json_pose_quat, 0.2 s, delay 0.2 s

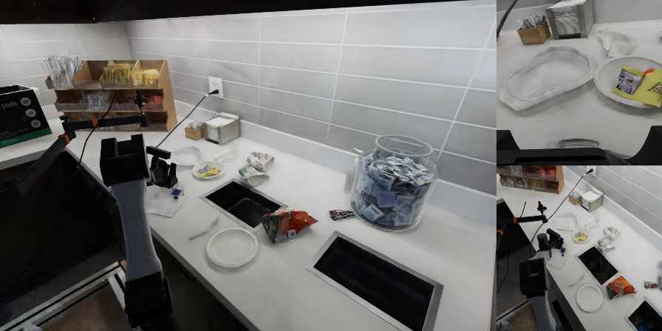R 305 502 18, 83 42 -36, 40 -91 -13, 52. Camera -54 -352 575, 60 63 -49, 72 -69 -2
{"arm": {"position": [0.305, 0.502, 0.018], "rotation": [0.170, -0.812, -0.133, -0.542], "gripper": 0.052}}

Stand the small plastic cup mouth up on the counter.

{"arm": {"position": [0.301, 0.506, 0.019], "rotation": [0.183, -0.812, -0.140, -0.536], "gripper": 0.051}}
